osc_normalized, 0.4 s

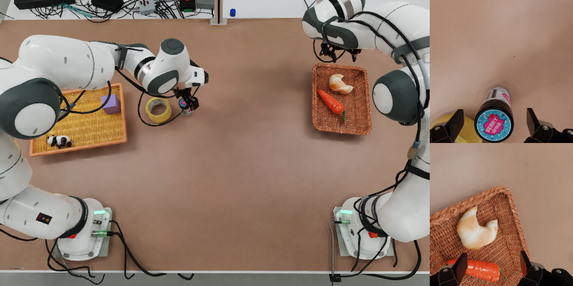R 598 -499 175, -28 -51 -81, -39 -71 58, 72. L 461 154 75, 0 0 -100, -69 -72 0, 82. Camera -71 22 1042, 34 1 -94, 0 -100 -1

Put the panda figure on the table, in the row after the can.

[0.000, 0.000, 0.000, 0.000, 0.000, 0.000, -0.60, -0.053, 0.171, 0.425, 0.004, 0.032, -0.056, -0.86]
